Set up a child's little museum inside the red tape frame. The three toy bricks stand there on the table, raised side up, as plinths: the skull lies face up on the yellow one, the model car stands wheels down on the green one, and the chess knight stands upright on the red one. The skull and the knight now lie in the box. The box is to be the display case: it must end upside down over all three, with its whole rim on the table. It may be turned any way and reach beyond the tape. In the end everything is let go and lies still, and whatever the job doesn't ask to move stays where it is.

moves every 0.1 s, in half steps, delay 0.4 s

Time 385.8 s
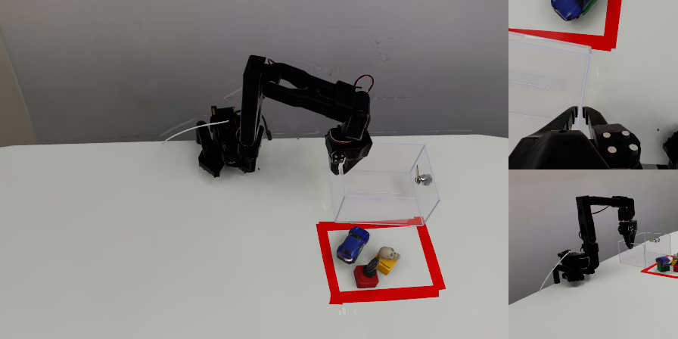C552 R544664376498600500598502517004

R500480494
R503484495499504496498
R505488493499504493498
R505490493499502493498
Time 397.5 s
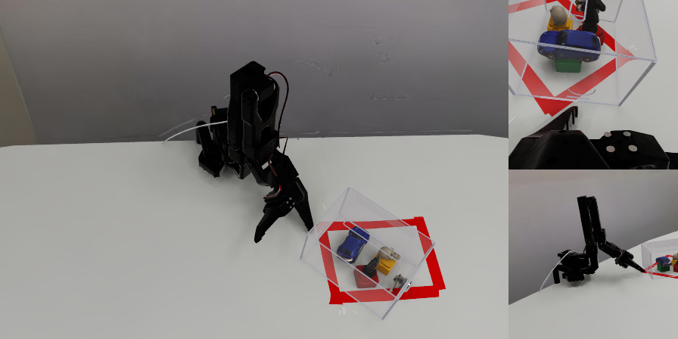C552 R533677350553565446561515578113

R463484477500526500500
R473490484499518501500
R486496491500510500500
R496496496
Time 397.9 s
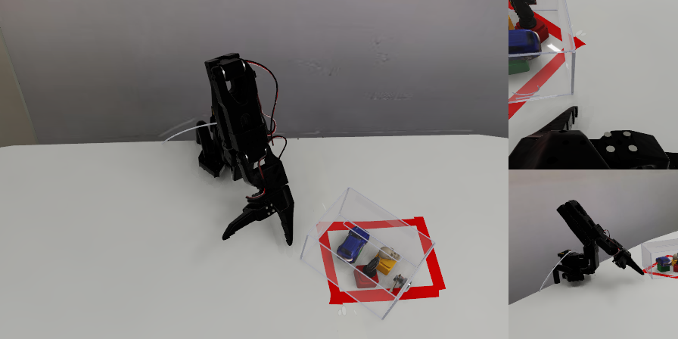C552 R521674343534570437579514559113

R497498497
R497498497
hold
hold
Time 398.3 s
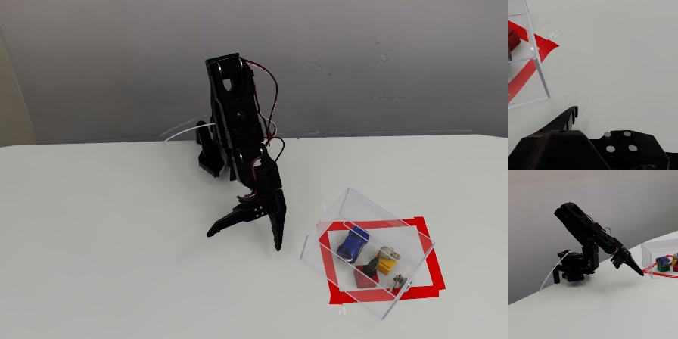C552 R517672341528570434585514551113

hold
hold
hold
hold
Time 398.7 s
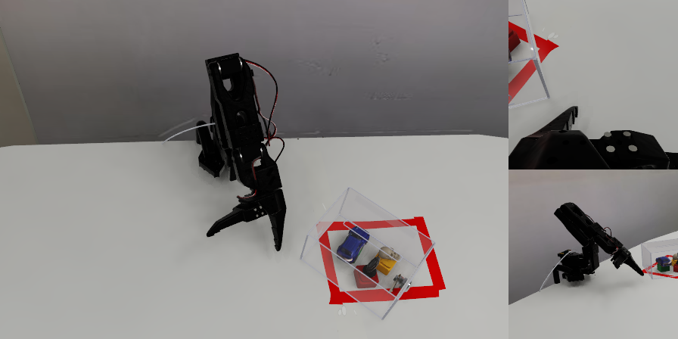C552 R517672341528570434585514550113

hold
hold
hold
hold
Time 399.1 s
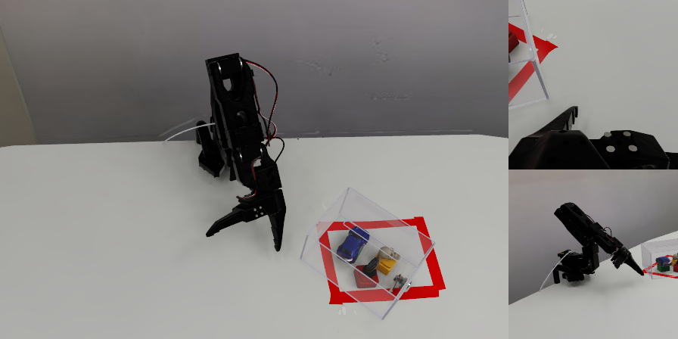C552 R517672340527570434585514550113

hold
hold
hold
hold
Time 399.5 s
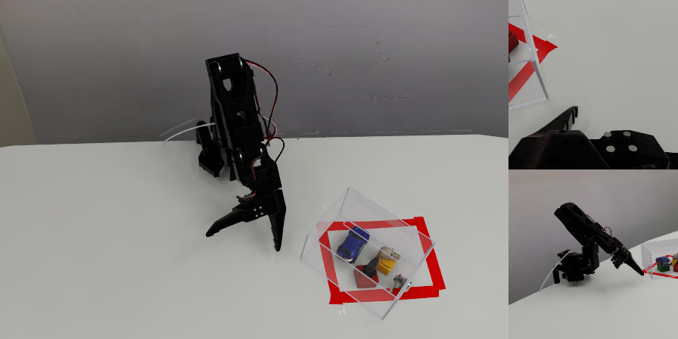C552 R517672340527570434586514550113

done
